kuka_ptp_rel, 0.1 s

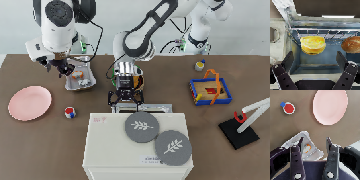R joints 19 3 -3 -101 -15 87 35, 499 -327 249, -21 -32 -92, -25 -90 36, 47. L joints -28 27 -23 -103 92 135 66, 623 -43 119, 84 6 -55, -6 100 1, 88. Camera 1059 -40 887, -59 4 -80, 2 100 3

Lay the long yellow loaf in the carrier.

R: GRIP(47.5)
L: PTP_REL {A1 0.06, A2 0.95, A3 0.25, A4 0.99, A5 0.30, A6 0.30, A7 0.18}
